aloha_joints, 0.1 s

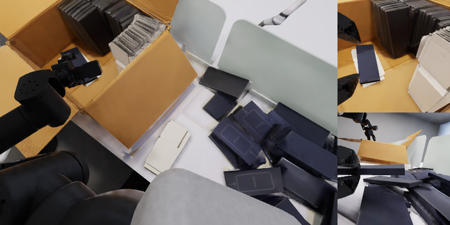R joints 19 -52 -1 -64 -58 42 88, 220 -373 95, 36 92 -18, 11 -23 -97, 14. L joints 56 45 39 -139 -18 65 -31, 274 617 204, 47 48 -74, -43 -60 -67, 61. Camera 132 63 900, 27 20 -94, 59 -81 0
[0.984, 0.789, 0.688, -2.425, -0.312, 1.141, -0.541, 0.66, 0.337, -0.916, -0.016, -1.112, -1.007, 0.729, 1.535, 0.15]

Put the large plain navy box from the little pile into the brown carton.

[0.984, 0.788, 0.689, -2.425, -0.312, 1.141, -0.541, 0.67, 0.337, -0.916, -0.017, -1.112, -1.007, 0.729, 1.534, 0.08]
